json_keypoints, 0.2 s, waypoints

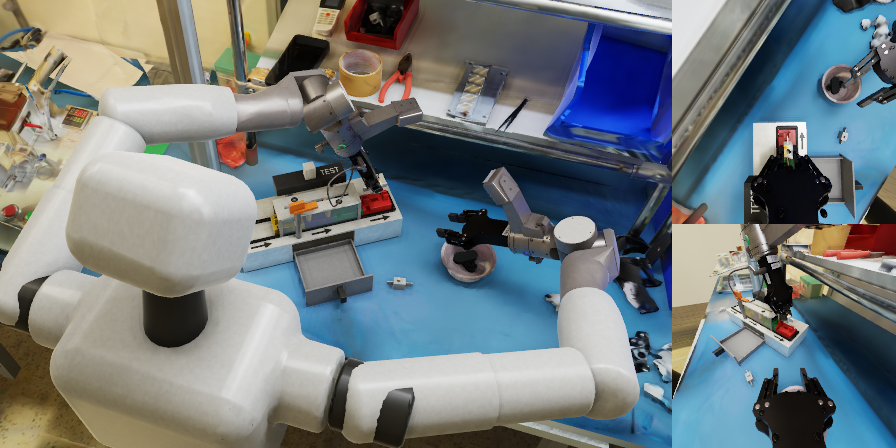R 508 -258 121, 27 85 -45, 95 -30 0, 39. L 559 -95 131, 23 -34 -91, -82 -57 0, 15. Camera -310 -292 1108, 60 19 -78, 31 -95 0
{"right": {"points": [475.9, -360.2, 174.6, 480.1, -249.2, 120.5, 536.4, -267.0, 120.6]}, "left": {"points": [531.4, -54.8, 240.2, 544.6, -105.3, 130.7, 573.5, -85.4, 130.6]}}

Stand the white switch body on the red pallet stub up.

{"right": {"points": [476.2, -360.3, 175.0, 480.3, -249.1, 121.0, 536.8, -267.0, 121.1]}, "left": {"points": [533.0, -53.6, 237.5, 551.9, -100.2, 128.1, 568.5, -89.0, 128.0]}}
